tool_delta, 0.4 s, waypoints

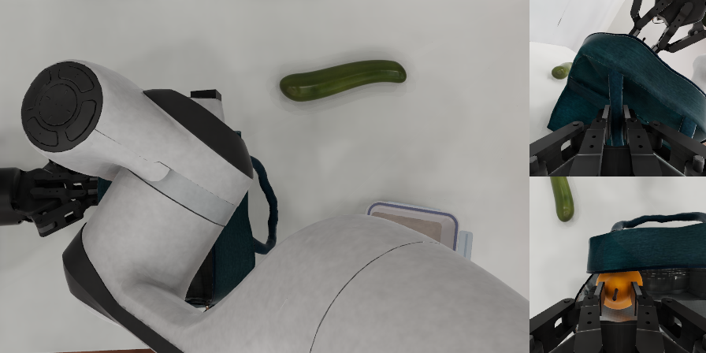R -97 815 206, 16 98 12, 4 12 -99, 29. L -208 901 188, 100 3 7, 8 -55 -83, 12. Camera 1010, 0 97 22, 100 0 0

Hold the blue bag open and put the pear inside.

R491501562501500497471 L500500500501499499488
